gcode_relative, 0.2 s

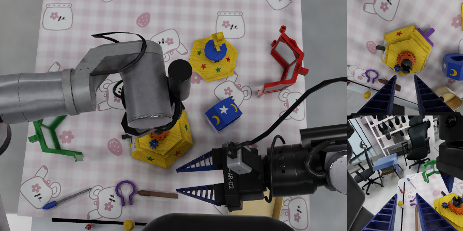R 201 2 224, -9 97 -21, 95 3 -30, 37. L 320 56 126, 0 0 -100, 46 -89 0, 36. Camera 162 15 968, 21 1 -98, 3 -100 0

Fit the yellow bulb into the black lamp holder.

T1 G91 G1 X7.3 Y-11.0 Z-9.2 A-1.7 B-0.5 C-4.0 S38.5
T2 G91 G1 X-21.4 Y6.3 Z0.7 A0.6 B0.6 C-2.7 S36.4
